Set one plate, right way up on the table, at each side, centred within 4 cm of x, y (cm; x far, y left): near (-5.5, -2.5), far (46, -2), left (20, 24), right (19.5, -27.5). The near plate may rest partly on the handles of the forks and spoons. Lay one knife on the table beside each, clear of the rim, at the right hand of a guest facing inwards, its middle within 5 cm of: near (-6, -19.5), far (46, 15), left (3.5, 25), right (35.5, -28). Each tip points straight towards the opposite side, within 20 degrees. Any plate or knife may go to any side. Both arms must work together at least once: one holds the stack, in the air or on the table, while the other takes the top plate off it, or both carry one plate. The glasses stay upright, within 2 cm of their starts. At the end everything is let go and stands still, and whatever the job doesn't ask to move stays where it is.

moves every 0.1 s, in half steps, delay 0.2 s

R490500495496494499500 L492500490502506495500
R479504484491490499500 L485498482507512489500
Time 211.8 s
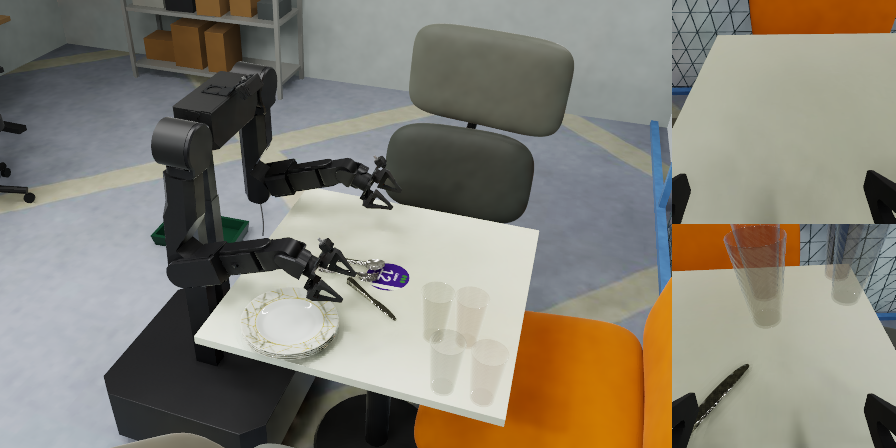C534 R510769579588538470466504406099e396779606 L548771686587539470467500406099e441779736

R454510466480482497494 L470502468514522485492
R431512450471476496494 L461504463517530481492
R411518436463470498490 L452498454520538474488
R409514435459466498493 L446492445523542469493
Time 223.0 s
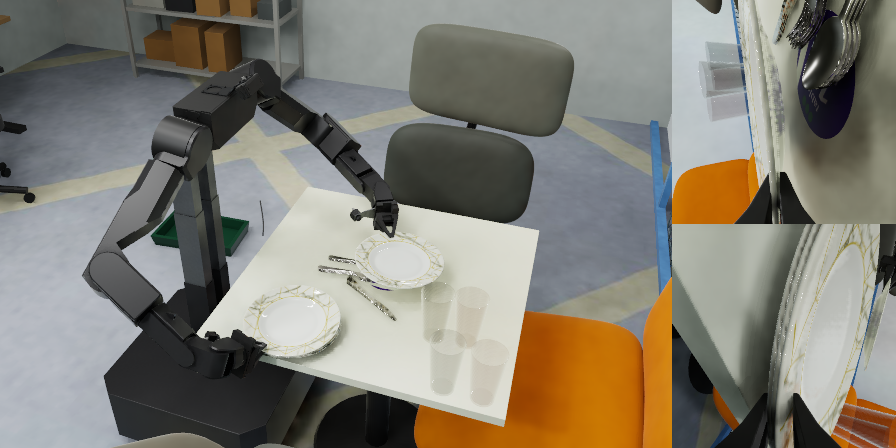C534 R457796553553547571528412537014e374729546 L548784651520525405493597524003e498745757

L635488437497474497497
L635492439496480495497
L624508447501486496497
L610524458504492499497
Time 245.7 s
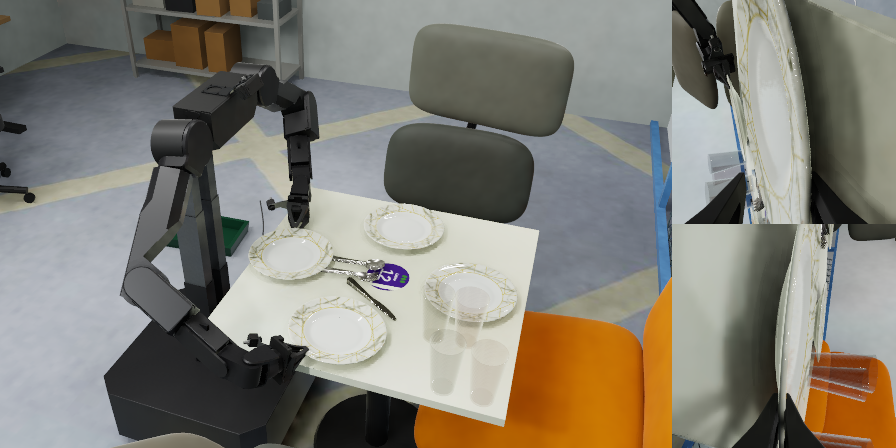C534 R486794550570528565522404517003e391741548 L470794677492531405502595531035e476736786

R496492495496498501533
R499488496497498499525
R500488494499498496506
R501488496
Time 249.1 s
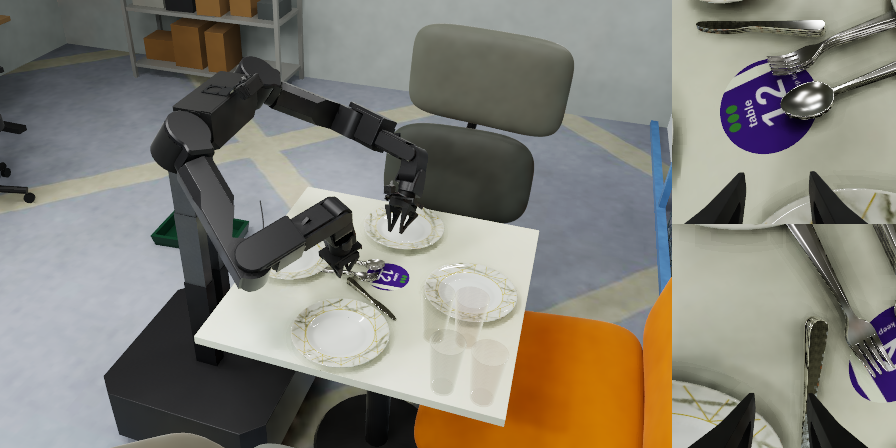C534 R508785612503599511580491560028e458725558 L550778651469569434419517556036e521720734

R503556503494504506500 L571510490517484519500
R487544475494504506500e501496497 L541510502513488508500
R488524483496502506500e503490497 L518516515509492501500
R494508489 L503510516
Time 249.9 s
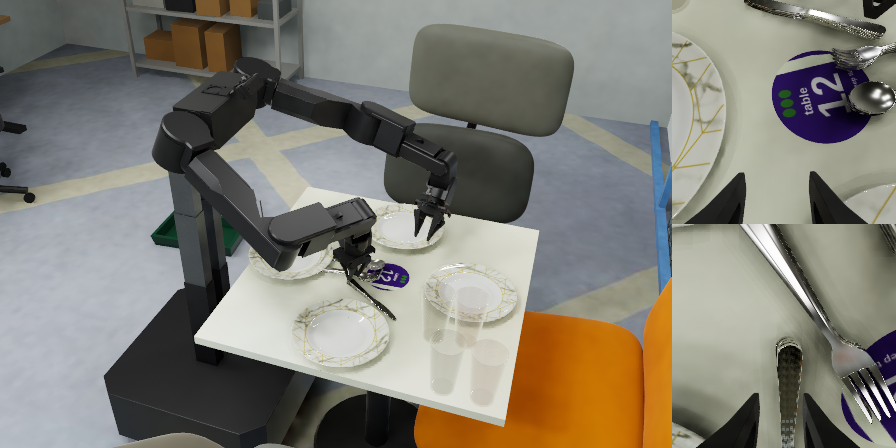C534 R513792618497600504580500560025e472719567 L563778645464571439414501551036e528707706

R501502496 L498506507
hold
hold
L499498496
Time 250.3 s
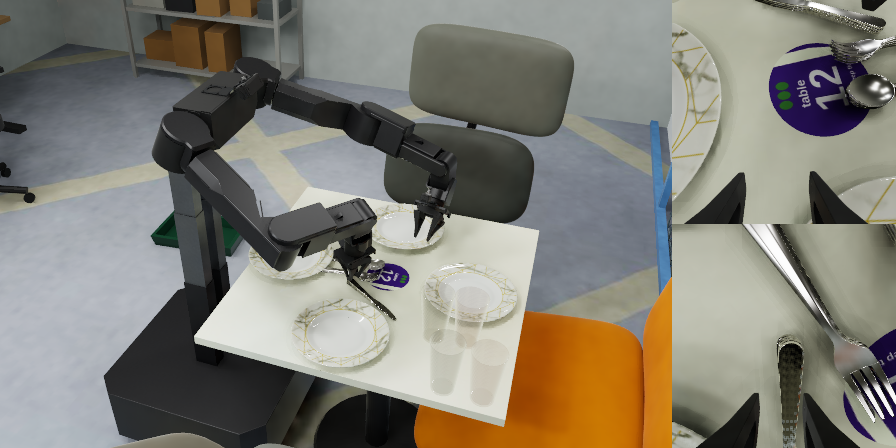C534 R513793617497600504580500560025e472719567 L563780647465571439413500550036e528708707

L496498495
L499498496
L499498496
hold
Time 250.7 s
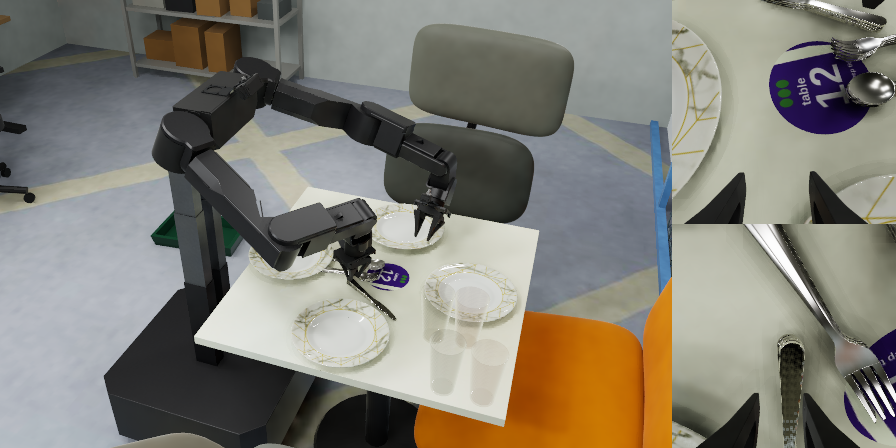C534 R513793617497600504580500560025e472719567 L563779647465571439413500550036e528708707

hold
hold
R503508501
R504514501
R503520503
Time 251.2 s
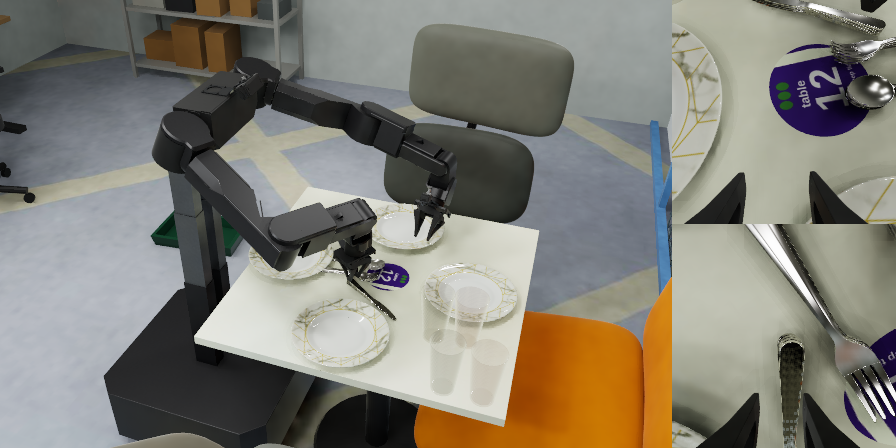C534 R514793616497600503580500560025e472718567 L563779647464570439413500550036e528708707

R503522503e519470510
R501522504e523464511
R501516497
R505518507
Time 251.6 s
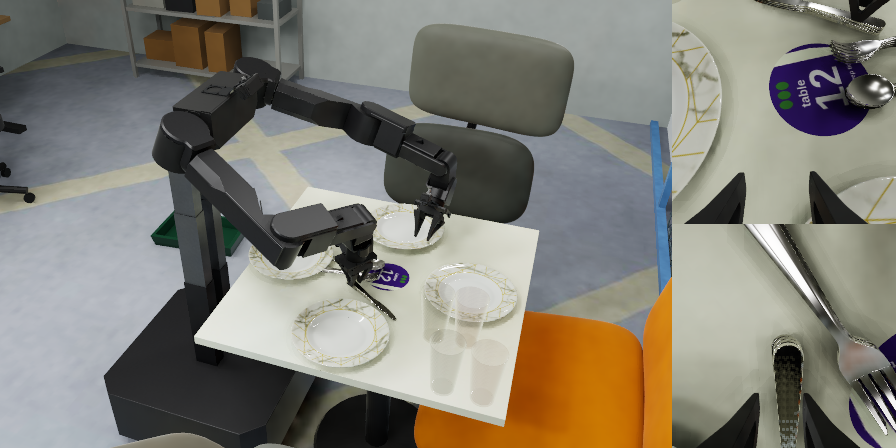C534 R514798615497600503581501559025e473716568 L563779647465571439413500550036e528708707

R498520511
R495520510e513490512
R495518510e513488512
R494508506
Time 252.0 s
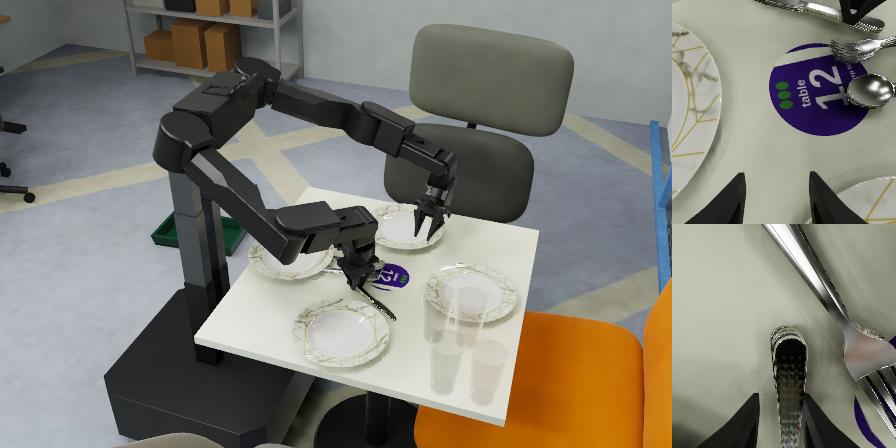C534 R516800615498600503581500558025e475713569 L563779647465571439413500550036e528708707

R497504510
R495502510
R496502512
R496502512
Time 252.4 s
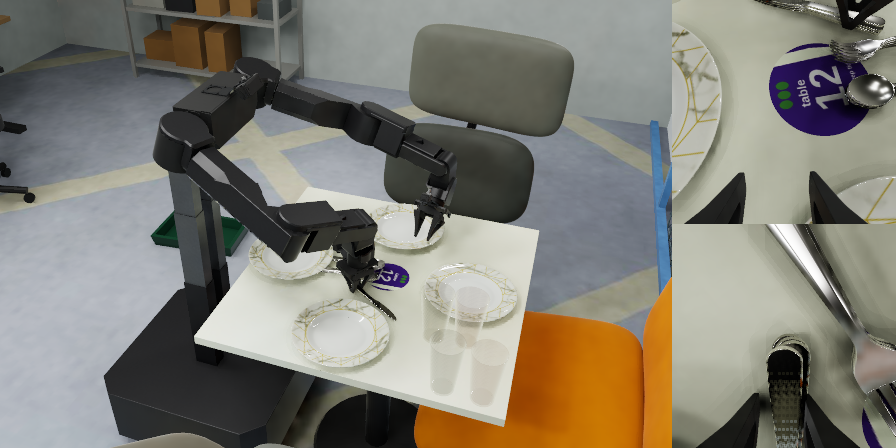C534 R515801614497600502581501559025e477712570 L563779647465571439413500550036e528708707

R496502512
R496502512
R495502510
R498502507
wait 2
R499502498
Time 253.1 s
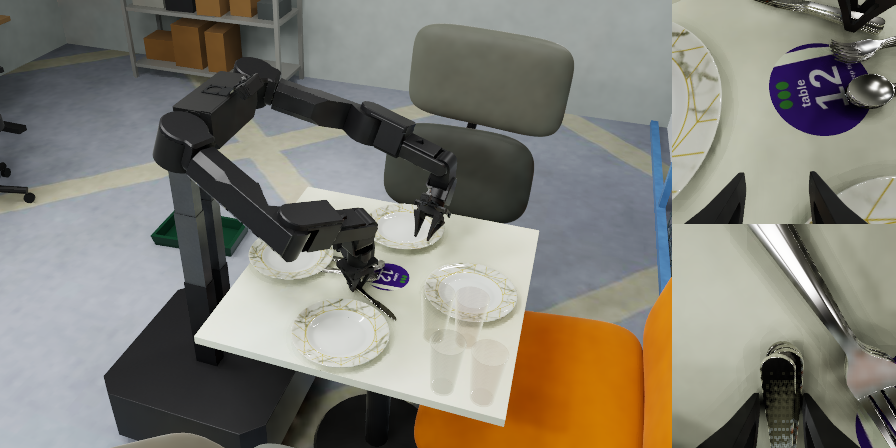C534 R515801616497600503581501559025e477712571 L563779647465571439413500550036e528708707

R499504498
R499504498
R499506498
R499506498e505490502
R499504498e505490502
R499506496
R499506498
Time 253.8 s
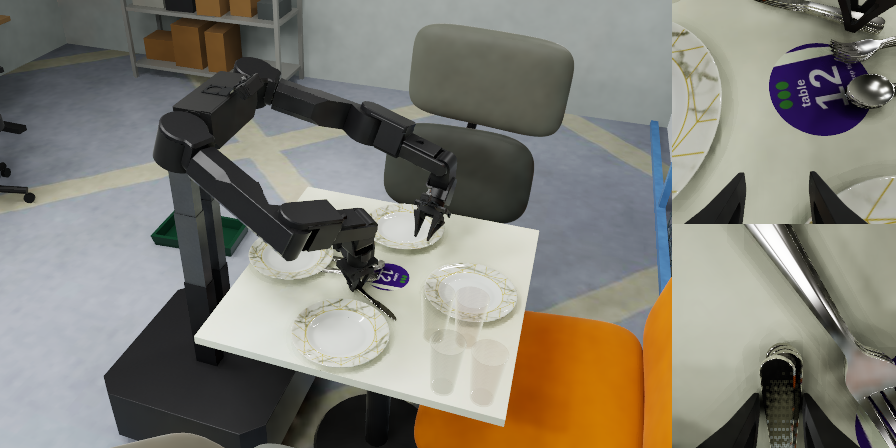C534 R515801616497600504581500559025e477711571 L563779647465571439413500550036e528708707

R499506498
R499504498
R499504498
R499506498
R499490498
R499476498
R501460502
R505452502
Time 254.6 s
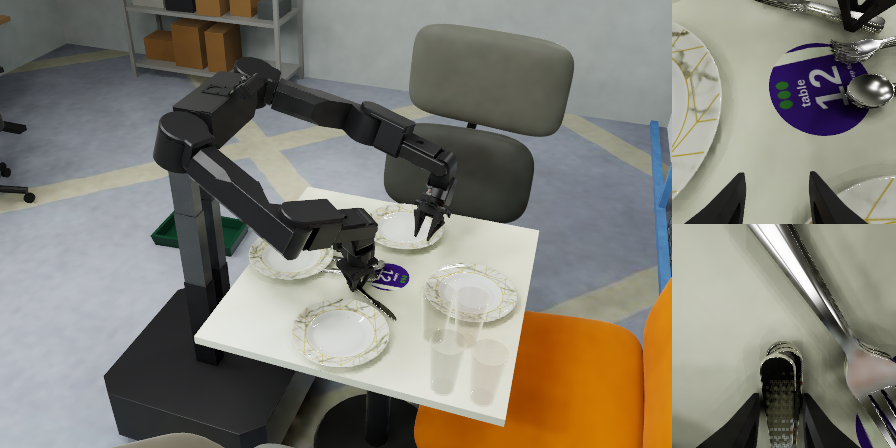C534 R515801616496600502581502559025e478710571 L563779647465571439413500550036e528708707

R511456507504496494500e503466490
R510474503504498494500e502474493
R500492494
R494504496
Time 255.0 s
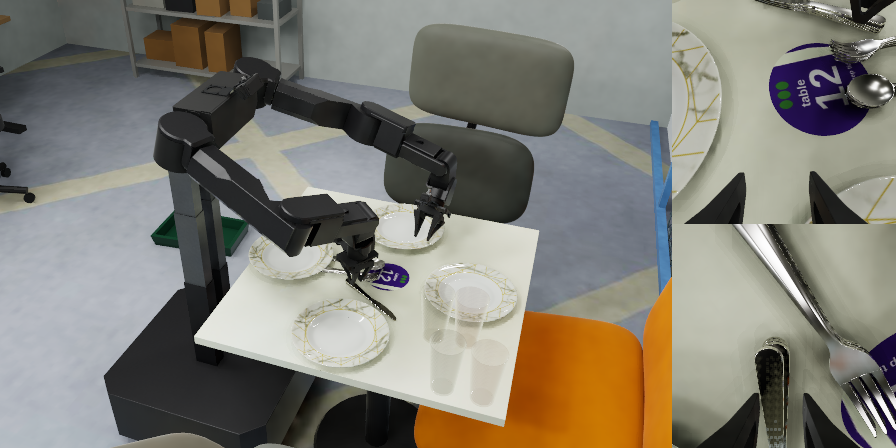C534 R516795617498600503580500560025e478708571 L563779647465571439413500550036e528708707

R496510495
R497512492
R495514493e503496503
R494516496e504496505
